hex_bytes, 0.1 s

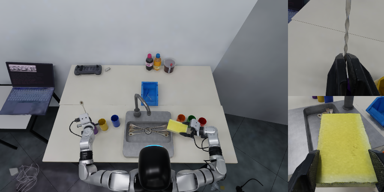R 215 950 385, -88 38 29, 32 2 95, 58. L -350 956 455, -30 45 84, 94 0 34, 4. Camera 1086, 0 84 54, 100 1 0

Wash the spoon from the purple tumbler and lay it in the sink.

7FE80A8007EE7F77FC95191F7FB7967FD880803FFF
